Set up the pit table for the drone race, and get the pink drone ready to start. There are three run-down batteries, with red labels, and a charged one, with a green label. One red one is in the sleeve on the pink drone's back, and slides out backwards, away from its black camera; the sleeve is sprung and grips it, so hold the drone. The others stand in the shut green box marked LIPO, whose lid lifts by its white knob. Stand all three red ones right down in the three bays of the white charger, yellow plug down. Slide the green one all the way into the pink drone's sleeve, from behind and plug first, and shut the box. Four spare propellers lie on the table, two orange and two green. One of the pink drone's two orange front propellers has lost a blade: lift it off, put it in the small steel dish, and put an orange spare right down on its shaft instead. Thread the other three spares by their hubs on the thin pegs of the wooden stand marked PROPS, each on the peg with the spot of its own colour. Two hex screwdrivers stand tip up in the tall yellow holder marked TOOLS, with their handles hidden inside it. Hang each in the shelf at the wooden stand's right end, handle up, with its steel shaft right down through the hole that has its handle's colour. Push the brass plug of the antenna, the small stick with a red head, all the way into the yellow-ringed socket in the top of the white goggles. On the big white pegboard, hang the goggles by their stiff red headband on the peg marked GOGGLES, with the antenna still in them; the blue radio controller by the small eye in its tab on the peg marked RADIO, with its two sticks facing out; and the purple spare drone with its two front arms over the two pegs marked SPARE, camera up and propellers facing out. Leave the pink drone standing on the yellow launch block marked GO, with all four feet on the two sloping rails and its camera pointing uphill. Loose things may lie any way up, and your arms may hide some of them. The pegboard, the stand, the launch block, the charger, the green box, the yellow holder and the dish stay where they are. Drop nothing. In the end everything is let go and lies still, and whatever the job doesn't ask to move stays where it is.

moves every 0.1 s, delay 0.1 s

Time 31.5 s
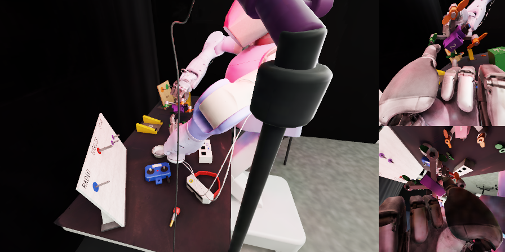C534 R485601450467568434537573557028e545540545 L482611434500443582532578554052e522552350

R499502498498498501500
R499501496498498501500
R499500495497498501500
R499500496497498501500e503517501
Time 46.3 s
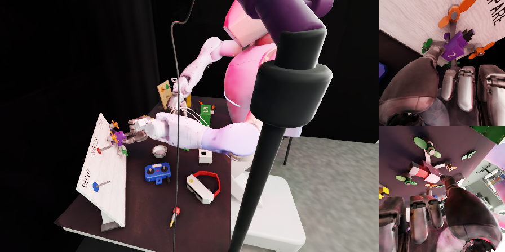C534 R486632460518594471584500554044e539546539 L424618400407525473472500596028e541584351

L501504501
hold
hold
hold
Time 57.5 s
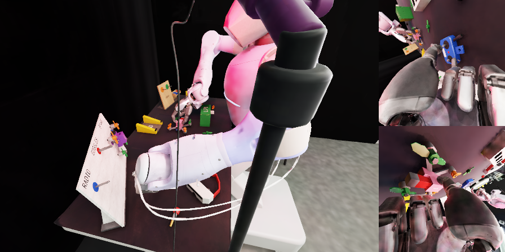C534 R485639467489593466594499467027e535536532 L469629360537572558421558479041e549553327

R499500501 L502502497496504501500
Re494490487 L502502498496504501500
R499501501e493489486 L502502498496503501500
L502502498496503501500
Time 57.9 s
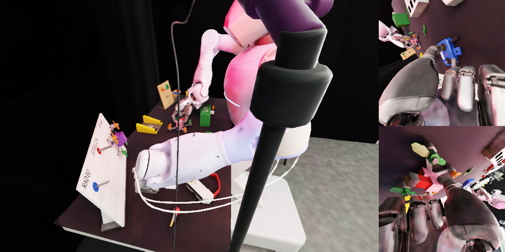C534 R485639467489593465594499467027e534535530 L470630359539576552419555480041e548553327

L501502497496504501500
L501501498497503501500
hold
Re497496493
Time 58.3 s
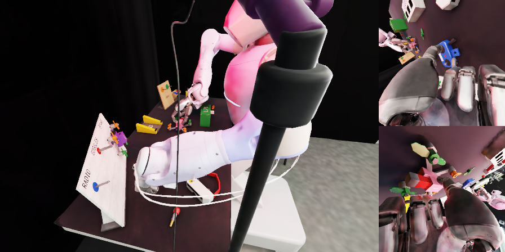C534 R485639467489593466594499466027e533534529 L470631358540578547418554481041e548553327

Re497496494
hold
hold
hold
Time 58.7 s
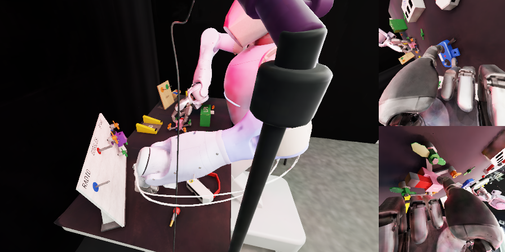C534 R485639467489593466594499467027e533533528 L470631358540579547418554481041e549553327

R500500500500501500514
R500500500500501500508
R501500500500500500514
R501500500500500500512
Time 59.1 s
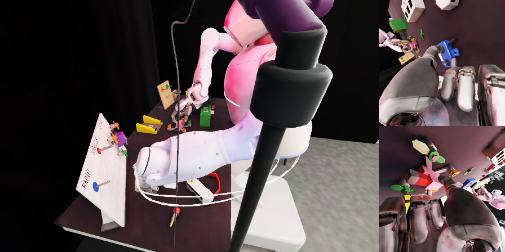C534 R485639467488593466594499466039e533533527 L470631358540579547418554481041e549553327

R500500500500500500507e498496494
Re498496494
hold
hold
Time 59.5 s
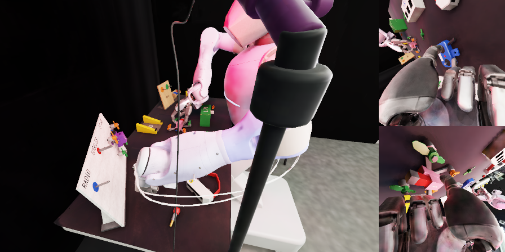C534 R485639467488593466594499466042e532532526 L470631358540579547418554481041e549553327

hold
hold
hold
hold
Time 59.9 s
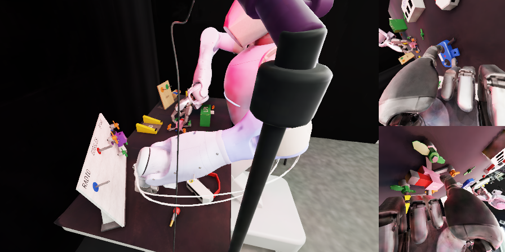C534 R485639467489593466594499466042e532531527 L470631358540579547418554481041e549552326

hold
R501494502 L503502495495505504500
R501488503 L507503491490509507500
R500492502 L505501494494506504500
R501493502 L505501493494506504500
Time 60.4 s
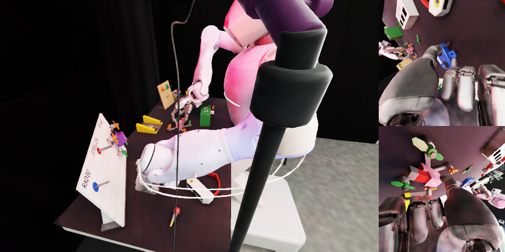C534 R485636468488593465594499466042e533528527 L473632355538586534413546484041e551550325

R502489503e502486498 L507503491490509507500
R501492503e501487496 L506502493493507505500
R500492502 L506502493493506505500
R501490503 L507503492491509507500
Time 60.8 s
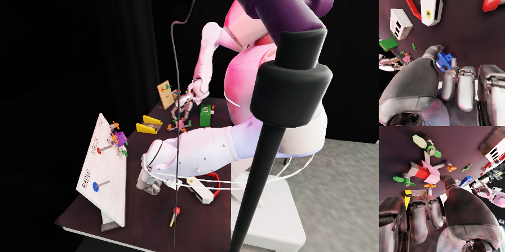C534 R485632469488593466594499466042e534525527 L475633353534592521408537488041e554548324

R501492502 L508503489489510507500
R501495501 L509503490489510507500
R501497501e499493495 L505502493494505504500
R501497501e499492494 L506502493494506504500
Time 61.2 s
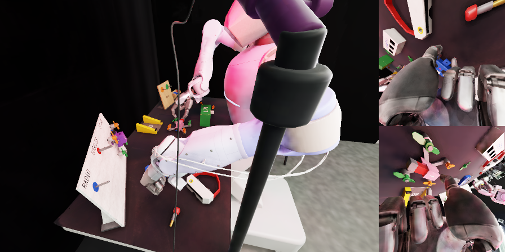C534 R485629470489593466594499466042e535522527 L478634349526597502404526497041e558545322

R500495500 L507503491490509507500
R500497501 L506503493493506505500
R500497501 L506503493493506505500
R501496501 L507503491491509507500
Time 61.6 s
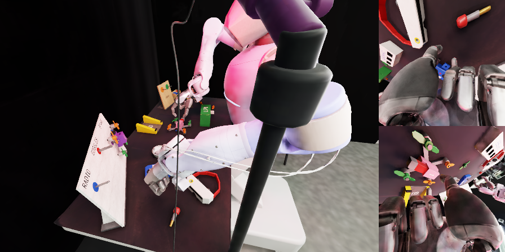C534 R485627470488593466594499466042e535520526 L481636345516598487402517505041e561543321

R501497500 L505502494494506504500
R501498500 L505502494494505503500
R501497501 L506502493492507505500
R501497501e500493495 L506502493493506505500
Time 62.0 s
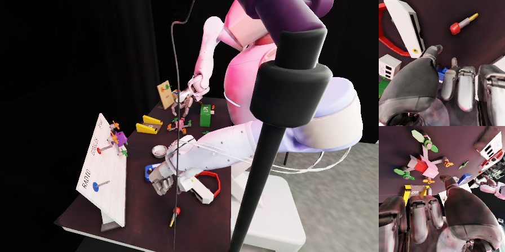C534 R486626470488593466594499466042e536518526 L483636342507597476402511513041e563541320

R500497501e500493494 L506502493494505504500
R500497500 L505502493494506504500
R501497501 L505502494494506504500
R501498501 L505502495495505503500
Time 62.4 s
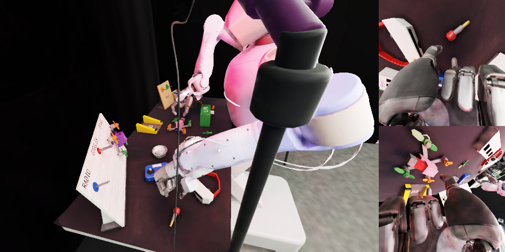C534 R486625470488593466594499466042e536516526 L485637340499594467402506521041e565539319

R500499501 L503502497497502502500
R500499500 L503502497497502502500
R501498500 L503501497496504503500
L503501496496504503500
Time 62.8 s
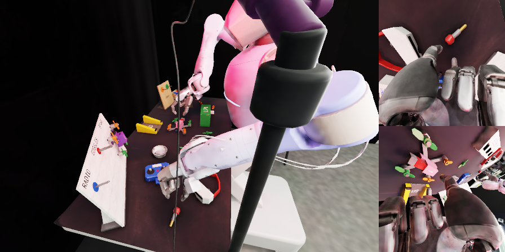C534 R486624470488593466594499466042e536516526 L486638339494593463403504525041e566538319

R500499501 L503502496497503502500
R500499501 L503502497497502502500
R501499500 L503501497497503502500
R501499500 L503501497497503502500
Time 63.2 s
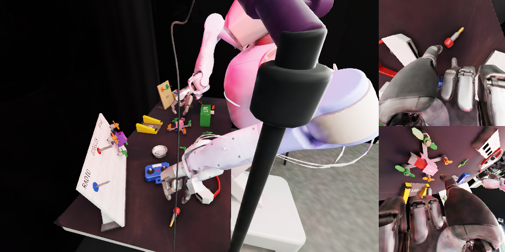C534 R486624471488593466594499466042e537515526 L487638337489590459404502529041e567537319

R501499501 L503501497497502502500
R501499501e500495496 L502501497497503502500
R500499500e500495495 L502501497497503502500
R500498500 L503501497497503502500
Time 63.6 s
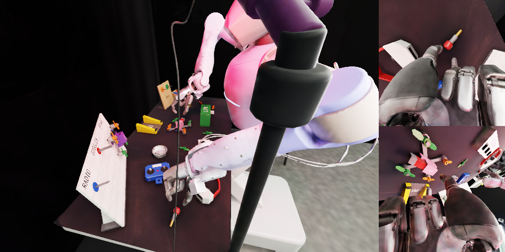C534 R486623471489593466594499466042e537514525 L488639336485588455406500533041e568537319

L503501497497503502500
R500499500 L503501497497502501500
R500499500 L502501498498502501500
L501501499
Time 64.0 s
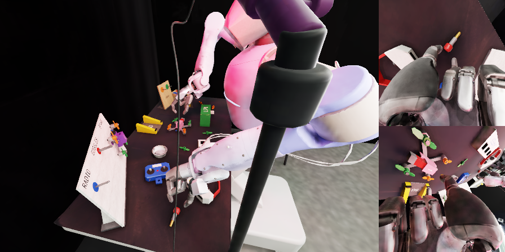C534 R486622471488593466594499466042e537514525 L489639335481586452407499536041e568536319

hold
hold
hold
L498506497
L497511495
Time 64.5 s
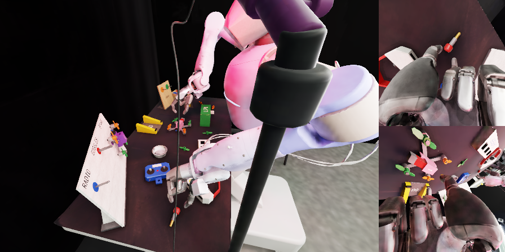C534 R486622471488593466594499466042e537514525 L489640334481586452407499537041e568537319

L496513496500502500500
L497508498
L499508498
L499511496
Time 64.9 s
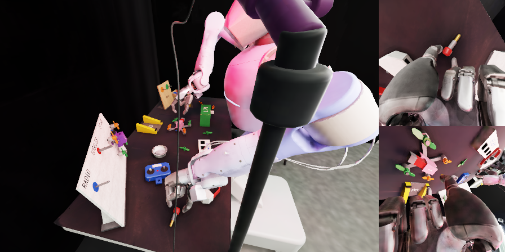C534 R486622471488593466594499466042e537514525 L487645332480586452407499538041e566539319

L499509498
L499505499
L499503499
L500502499500500500480
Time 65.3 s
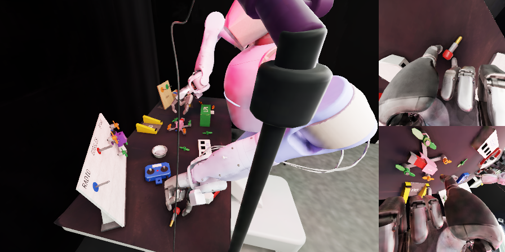C534 R486622471488593466594499466042e537514525 L487647331480586452408499538034e565541320

L500502500500500500480
L500502500500500500486
L500501501500500500494
L501501501500500500495
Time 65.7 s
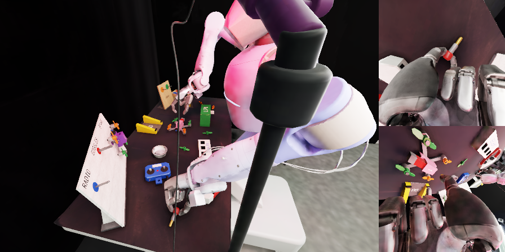C534 R486622471488593466594499466042e537514525 L487647331480585452407499538020e565541320

L501501500500500500495
L501501500500500500495
L501491501500500499505
L501481501
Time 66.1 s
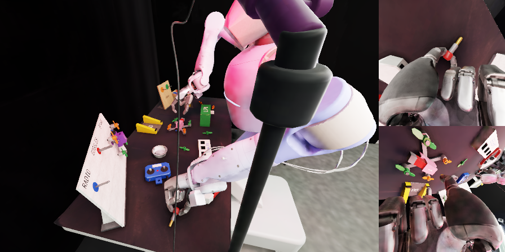C534 R486622471488593466594499466042e537514525 L487646332480586452407500538020e565540320

L499476499
L500476499
L500486499
L500497499
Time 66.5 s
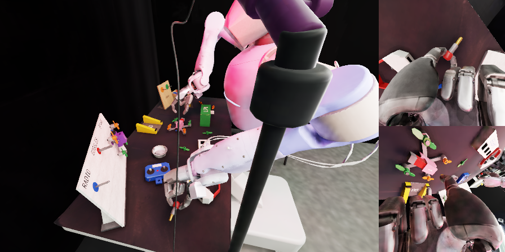C534 R486622471488593466594499466042e537513525 L487637331480585452407499538020e569536319

hold
hold
R504499504 L501498502502499500500
R508498509500499500500 L502497503504499499500
R508498511500498500500 L502496503505498498500
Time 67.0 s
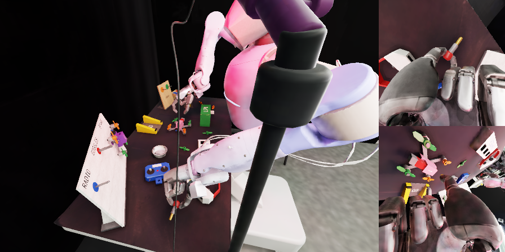C534 R488622473489593466594499467042e538513526 L488637332481587455407499537020e569535319

R508498511 L501495503506498499500
R509498511500498500500 L501495503506498499500
R509497510 L502496503505498498500
R505498507 L501497502503499499500
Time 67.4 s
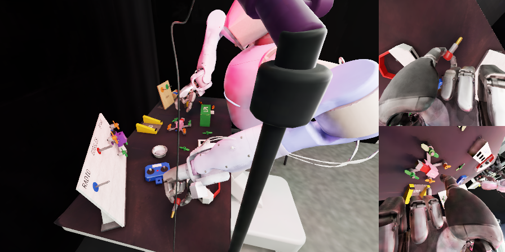C534 R492621477490593465595498469042e541511530 L488635333485591462406499533020e571533319

R505498507500498501500 L501497502503499500500
R507498509e509500513 L501496503505498499500
R508498511500498500500e510501516 L501496504506498498500
R509498511 L501496503505498499500
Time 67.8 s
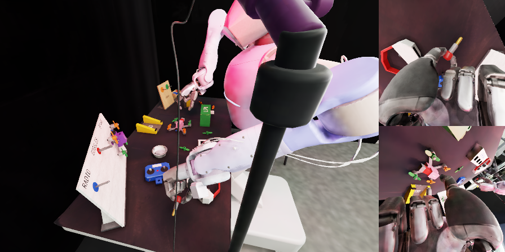C534 R495620481491593465596499472042e544510534 L489634335488594468405498531020e571532319

R509498511500498500500 L502496503505498499500
R509498510 L502496504506499498500
R506499507 L500497502504499499500
R505499507500499501500e509502512 L500497501503499500500
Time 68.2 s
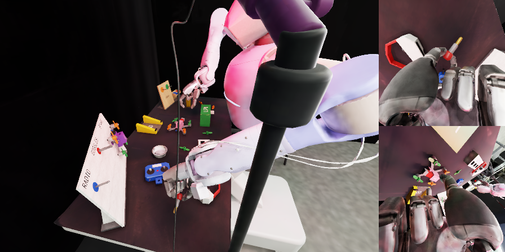C534 R498620485492593465597499474042e548509538 L490632336490596474404497528020e572531319

R507498509500498501500e512502515 L501496503505498499500
R509499511501498500500 L502495503505498498500
R509498511 L502495503505498499500
R509498511500498500500 L502496503505498499500
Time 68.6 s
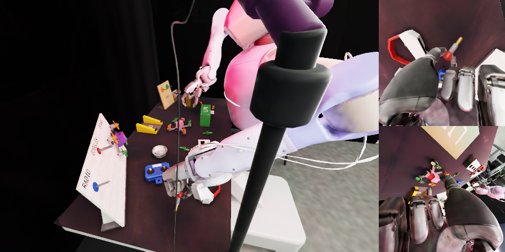C534 R502619489492594465597500477042e552509542 L490630337492598481403497525020e573531319

R509499511e513500512 L502496503505498499500
R506499507e510502511 L500497502504499499500
R506499507500499500496 L500497502504499499500
R508500509500498500500 L501496504505498499500
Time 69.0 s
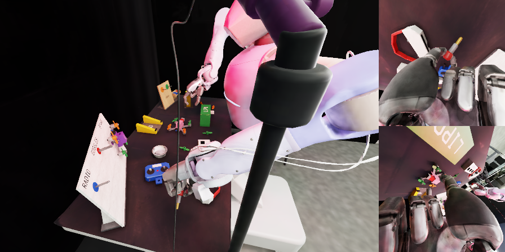C534 R505619493493593465598499479042e556508545 L491629339495599488403497523020e574530319

R509500511500498500500 L502496503505498499500
R509500511500498500500 L502496503505498499500
R509500511500498500500 L502496503506498498500
R509499511500498500500 L502496503506498498500
